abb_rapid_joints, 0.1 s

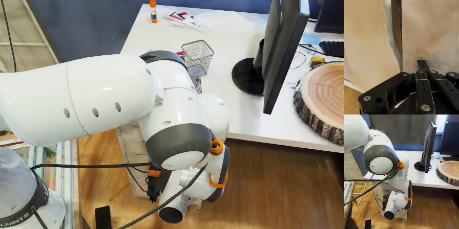R joints -1 83 9 -102 118 126 -98, 432 244 -215, 34 80 -50, 20 46 87, 1. Camera 251 -308 745, 16 62 -77, 97 -25 0
MoveAbsJ [-1.4,82.6,8.8,-101.8,117.9,126.0,-98.0], vmax, fine, tool0;
g_MoveTo 1.1;

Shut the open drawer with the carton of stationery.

MoveAbsJ [-3.9,78.5,7.6,-109.1,116.3,122.9,-100.9], vmax, fine, tool0;
g_MoveTo 40.0;
